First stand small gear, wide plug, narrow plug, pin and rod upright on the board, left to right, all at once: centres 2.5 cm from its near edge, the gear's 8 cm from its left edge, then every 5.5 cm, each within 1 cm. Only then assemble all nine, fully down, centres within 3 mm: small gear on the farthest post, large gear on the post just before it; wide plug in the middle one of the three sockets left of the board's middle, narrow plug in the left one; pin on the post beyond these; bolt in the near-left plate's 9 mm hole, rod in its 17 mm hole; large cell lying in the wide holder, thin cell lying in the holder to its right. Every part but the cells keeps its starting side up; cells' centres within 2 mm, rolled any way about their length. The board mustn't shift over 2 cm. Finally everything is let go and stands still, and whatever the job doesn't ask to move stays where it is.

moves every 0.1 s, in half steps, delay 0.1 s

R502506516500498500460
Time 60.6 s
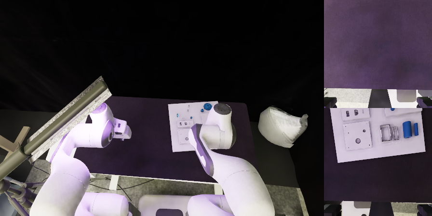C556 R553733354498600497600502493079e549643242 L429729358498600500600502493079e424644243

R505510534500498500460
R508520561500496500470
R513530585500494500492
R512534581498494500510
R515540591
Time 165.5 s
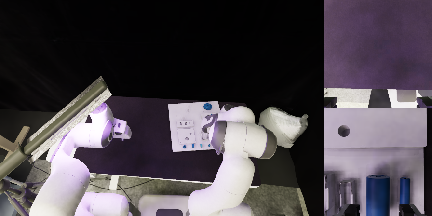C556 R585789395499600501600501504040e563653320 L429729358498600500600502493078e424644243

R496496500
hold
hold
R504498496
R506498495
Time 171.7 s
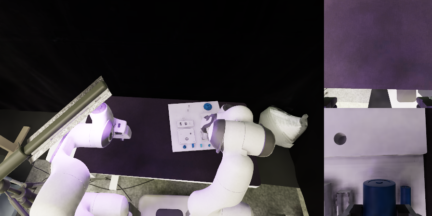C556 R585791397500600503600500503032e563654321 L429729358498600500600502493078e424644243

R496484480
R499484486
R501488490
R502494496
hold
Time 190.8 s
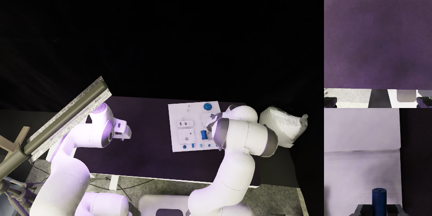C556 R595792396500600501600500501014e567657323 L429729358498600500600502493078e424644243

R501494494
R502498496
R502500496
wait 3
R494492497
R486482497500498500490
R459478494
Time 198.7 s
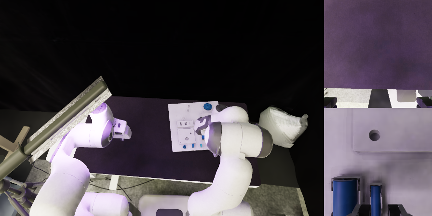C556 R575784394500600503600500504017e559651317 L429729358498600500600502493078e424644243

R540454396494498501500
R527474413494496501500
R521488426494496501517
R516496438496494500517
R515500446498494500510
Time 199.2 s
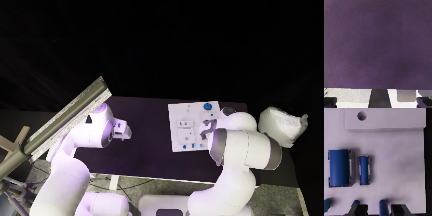C556 R580781383500600501600500503035e559645308 L429729358498600500600502493078e424644243

R517500452
R516498458
R513498467
R509502473
R506504479
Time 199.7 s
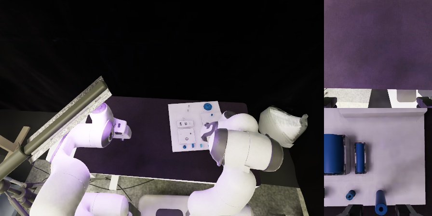C556 R582783379500600500600500504033e560645307 L429729358498600500600502493078e424644243

R506508481
R506508483
R506506483
R507504485
R507502485
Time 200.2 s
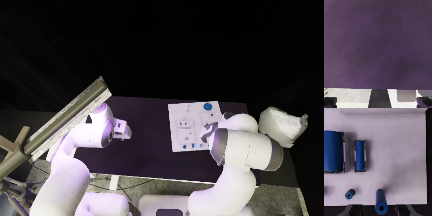C556 R582784378500600500600500504033e560645307 L429729358498600500600502493078e424644243

R507500487
R507500485
R507500485
R507500485
R507500485
R507500485
R507500487
R505498491
R504496496
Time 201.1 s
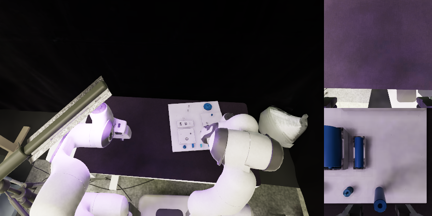C556 R582785376500600500600500506033e560645308 L429729358498600500600502493078e424644243

R500496498
R500496498
R500496498
R500496498
R500494498
R500494498
R500494498
R500494498
R500494498
R500506498
R498516500
R498526500
R498534500
R498538502
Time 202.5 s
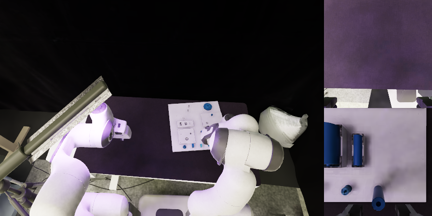C556 R583786376501600501600499506033e560646308 L429729358498600500600502493078e424644243

R498534504
R499532506
R499530508
R499528508
R499528510
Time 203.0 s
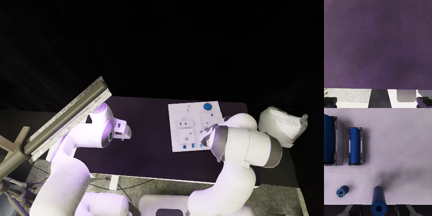C556 R583790375501600501600499506033e561647311 L429729358498600500600502493078e424644243

R499528510
R499524512
R497520512
R497516514
R497512514
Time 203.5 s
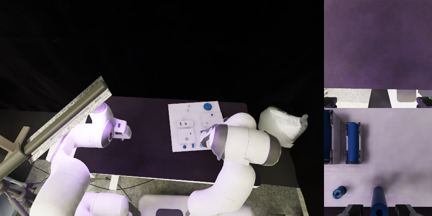C556 R583792374501600501600499506033e562649313 L429729358498600500600502493078e424644243

R497512514
R497512514
R497512514
R497512514
R497512514
R499512514
R499510512
R501506508
R500502504
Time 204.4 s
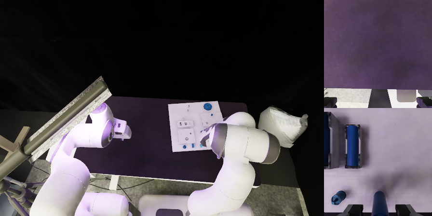C556 R582793376500600501600500506033e562649314 L429729358498600500600502493078e424644243

hold
hold
hold
R500500502500500502467
R500500500500500502467
R500500500500500500481
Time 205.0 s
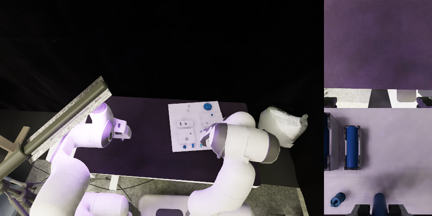C556 R582793376500600501600500506015e562650315 L429729358498600500600502493078e424644243

R500500500500500500485
R500500500500500500485
R500500500500500500485
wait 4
R500486500
R500474500
R500450500
R500428496
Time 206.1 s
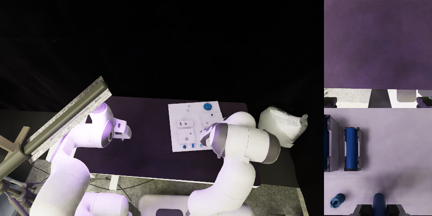C556 R583793377500600502600500506015e562649314 L429729358498600500600502493078e424644243

R497434492
R497446488
R496464482
R496478478494500501490
R496486476494500501490
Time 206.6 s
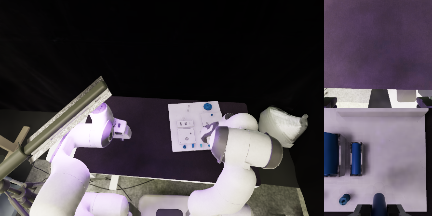C556 R583786379500600504600500506015e561647310 L429729358498600500600502493078e424644243

R496486476494500501490
R496486476494500501490
R496486478494500501490
R496486478494500501490
R496486478494500501490
R496486478494500501490
R496486478494500501490
R496486480
R499486486
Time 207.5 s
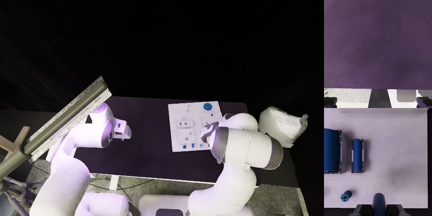C556 R582786377499600501600501506015e561646309 L429729358498600500600502493078e424644243

R499490490
R499494494
R502498496
hold
hold
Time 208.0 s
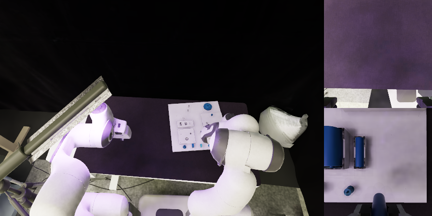C556 R582784376499600501600501505015e560645307 L429729358498600500600502493078e424644243

hold
R494488499
R486476501
R459470508
R433466517
R410474521
R396482523
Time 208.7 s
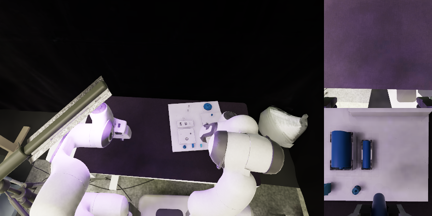C556 R578781378499600501600501506015e558644305 L429729358498600500600502493078e424644243

R401490520
R403496520
R408500521
R412500521
R408500525
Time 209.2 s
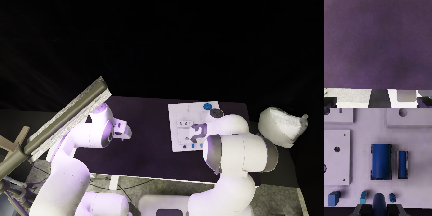C556 R559779381499600501600501507015e553643303 L429729358498600500600502493078e424644243

R405502532
R407502533
R405512536
R409520537
R417528536
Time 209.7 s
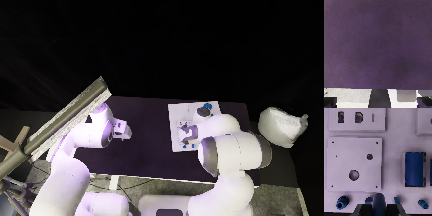C556 R543778384500600502600500507015e549643304 L429729358498600500600502493078e424644243

R439530532
R457542528
R468548525
R474552525
R474550525
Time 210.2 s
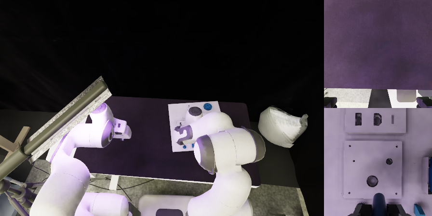C556 R536781385500600500600500507015e547645308 L429729358498600500600502493078e424644243

R477546526
R479542526
R482540526
R484540526
R486540523
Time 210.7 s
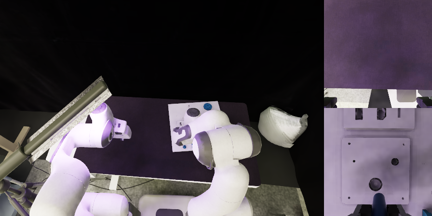C556 R535786386500600498600500507015e547647313 L429729358498600500600502493078e424644243

R488534523
R488530523
R488524523
R488520523506502499490
R488518523506502499490
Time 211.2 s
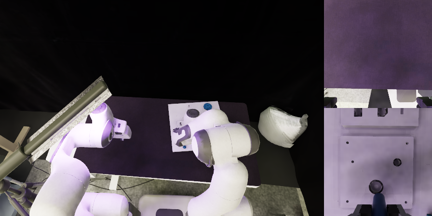C556 R534788386500600498600500507015e546649315 L429729358498600500600502493078e424644243

R488518521506504501490
R490518521
R490520521
R490520521
R490520519
R490520519
R490520519
R490520519
R490520519
R492518517
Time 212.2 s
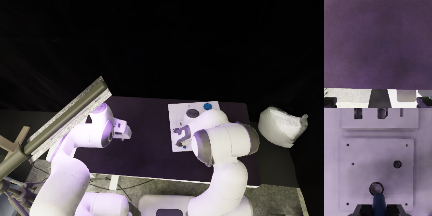C556 R534789387500600500600500506015e546649316 L429729358498600500600502493078e424644243

R491514513
R495508509
R497502506
R498498504
R498496504
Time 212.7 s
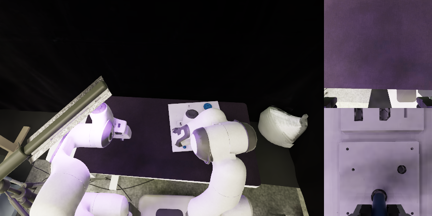C556 R533791388499600501600501505015e546651318 L429729358498600500600502493078e424644243

R498496504
R498496502
R500498502
hold
R500500502
R500504502
R500506502
R500508502
R498510502
R498510502
R498508502
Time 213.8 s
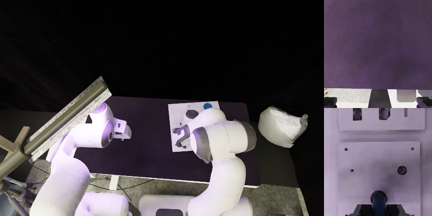C556 R533792388499600501600501505015e546651319 L429729358498600500600502493078e424644243

R500506502
hold
hold
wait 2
R498498502500498498514
R498498502500498498512
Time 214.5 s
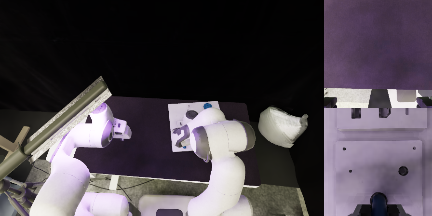C556 R533793388499600501600501505015e546652320 L429729358498600500600502493078e424644243

R498500502500498498512
R500500500
hold
hold
hold
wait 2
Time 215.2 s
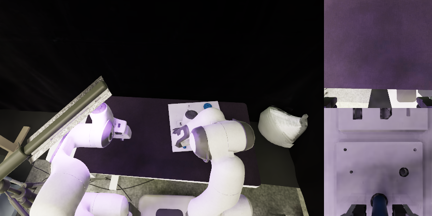C556 R533793389500600501600500506027e545652320 L429729358498600500600502493078e424644243

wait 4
R500484500
R500468500
R508440495
R513414491
R542416478
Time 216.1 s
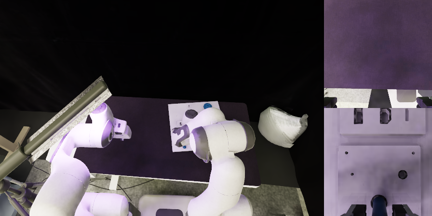C556 R533791390500600502600500506027e546651319 L429729358498600500600502493078e424644243

R569428465
R588450451
R601470442
R600480438
R595484440
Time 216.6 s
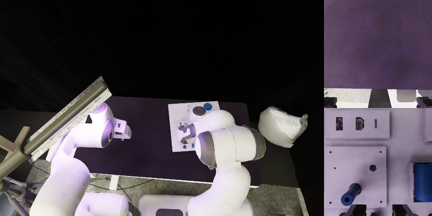C556 R547783387502600501600498505027e550646310 L429729358498600500600502493078e424644243

R591488443
R587494445
R581496450
R558496460
R543506466505498506500
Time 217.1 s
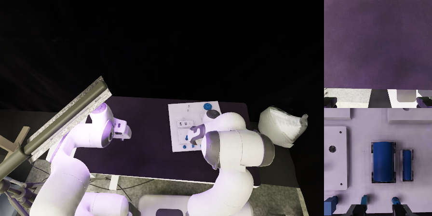C556 R562784381502600499600498505027e554645308 L429729358498600500600502493078e424644243

R529512471505498506500
R523518474504498504500
R522522478
R518524482
R513524485
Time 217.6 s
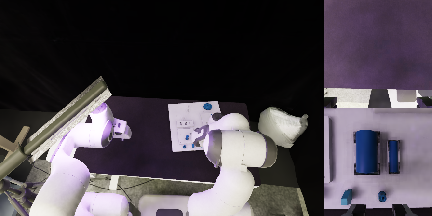C556 R568786378501600500600499504027e556646309 L429729358498600500600502493078e424644243

R509524487
R507522489
R505522489
R505520491
R505514491
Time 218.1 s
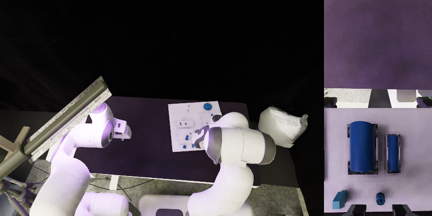C556 R569790377501600500600499505027e556647312 L429729358498600500600502493078e424644243

R505508493
R506504495
R506500495
R506500495
R506500495
R506500495
R506500495
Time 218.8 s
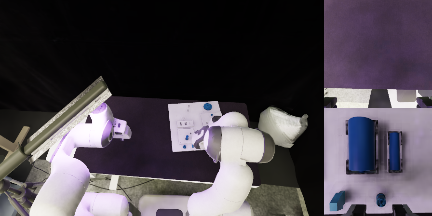C556 R569791377501600500600499505027e557648313 L429729358498600500600502493078e424644243

R505500493
R501502494
R497502494
R493500495
R493500495
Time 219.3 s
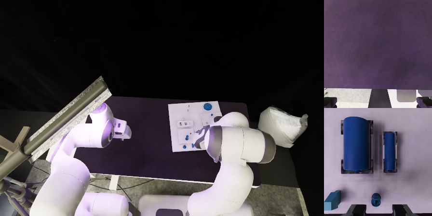C556 R570791377501600501600499505027e557648313 L429729358498600500600502493078e424644243

R494500497
R494508497
R494518497
R494526497
R494530497
R494528499
R494526501
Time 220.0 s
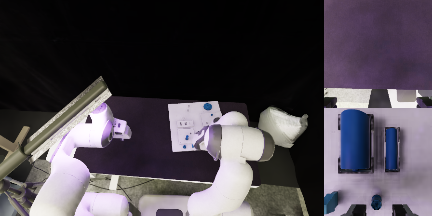C556 R570794376501600501600499505027e558649315 L429729358498600500600502493078e424644243

R494522505
R495518507
R495516507
R495514509
R495510509
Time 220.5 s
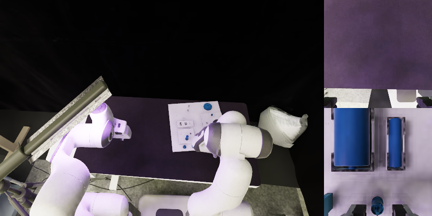C556 R570798375501600501600499505027e558651318 L429729358498600500600502493078e424644243

R497506508
R497504510
R497502510
R495502509
R495502509
R495502509
R495502509
R495502509
R495502507
R497502506
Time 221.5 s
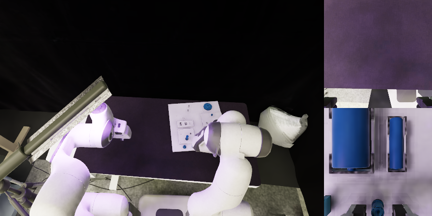C556 R570798376500600501600499505027e558652319 L429729358498600500600502493078e424644243

R498502504
hold
hold
hold
R500500502498500502473
R500500500498500502473
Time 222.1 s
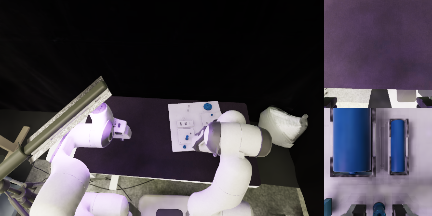C556 R569799376500600501600500505012e559652319 L429729358498600500600502493078e424644243

R500500500498500500488
R500500498498500500489
R500500498498500500489
R500500498498500500489
R500490498
R500478498
R500460498
R500440496
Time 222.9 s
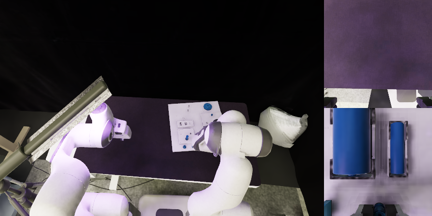C556 R569798377500600502600500505011e559652319 L429729358498600500600502493078e424644243

R499444492
R497452490
R497466486
R496476480
R496482478
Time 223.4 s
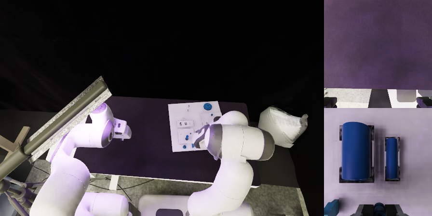C556 R570793379500600503600500505011e558649315 L429729358498600500600502493078e424644243

R496484478
R496484480
R496484480
R496484480
R496484480
R496484480
R496484482
R497484486
R499488490
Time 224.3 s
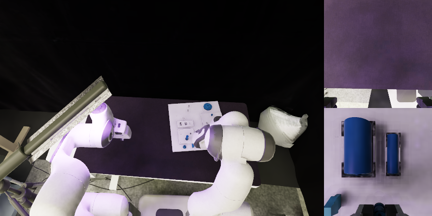C556 R569792377499600501600501505011e558649314 L429729358498600500600502493078e424644243

R499494494
hold
hold
R500504502
R500504502
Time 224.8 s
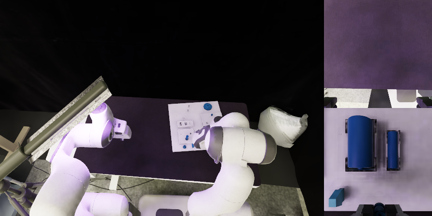C556 R569791376499600500600501505011e557647312 L429729358498600500600502493078e424644243

R500504502
R500504502
R500504502
R500504504
R500504504
R500504504
R497490508
R491476515
R476468537
R460460560
R463468556
R454478565
R449490571
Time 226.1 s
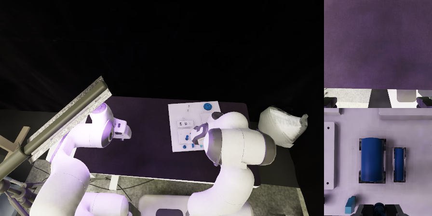C556 R564785382499600501600501507011e555646311 L429729358498600500600502493078e424644243

R446496578
R440504586
R441512592
R443518594
R443520596
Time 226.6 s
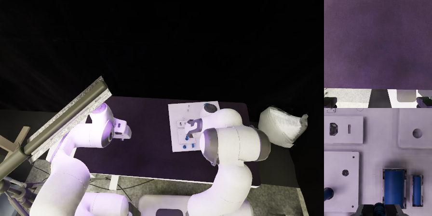C556 R555782393498600502600501507011e553648313 L429729358498600500600502493078e424644243

R444522598
R444522598
R444522598
R442522600
R444522598
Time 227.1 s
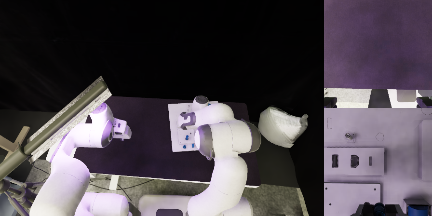C556 R544782409497600501600503506011e549653322 L429729358498600500600502493078e424644243

R444524600
R448528598499502494490
R451530591499502494490
R465530574499502494490
R474538561499502494490
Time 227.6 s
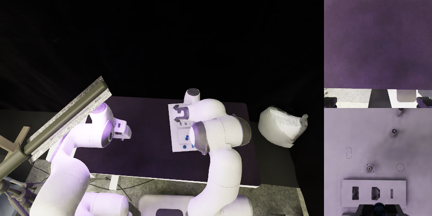C556 R534783422497600501600503507011e546660329 L429729358498600500600502493078e424644243

R481544550499502494490
R484546544499502494490
R486546538499502494490
R487540533499502494490
R491538529499502494490
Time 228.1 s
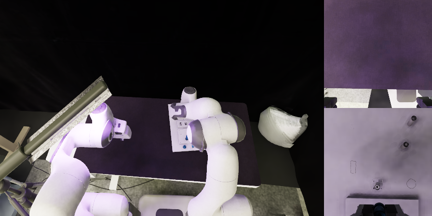C556 R531787426497600501600503507011e545664333 L429729358498600500600502493078e424644243

R494536525499502494490
R496536520499502494490
R498536518499502492490
R498534516501502494490
R498528516501502494490
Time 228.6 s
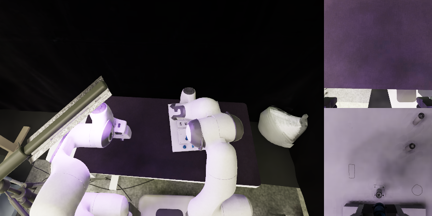C556 R531791427497600500600503506011e545667336 L429729358498600500600502493078e424644243

R498522518501502494490
R498518518501502494490
R498518518503502494490
R498518516501502494490
R498518516501502494490
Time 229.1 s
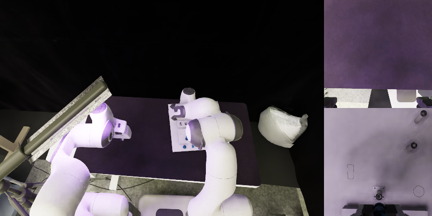C556 R531792428497600500600503506011e545668337 L429729358498600500600502493078e424644243

R498518516501502494490
R498518516501502494490
R498518516501502494490
R497516514501502494490
R499514512
R503508508
R505502506
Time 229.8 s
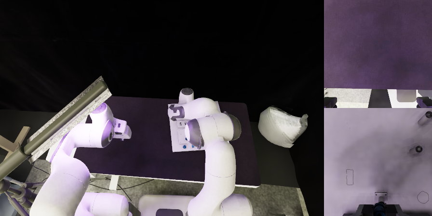C556 R530794429499600500600501506011e544670338 L429729358498600500600502493078e424644243

R506498503
R506496501
R504496502
R504498500
hold
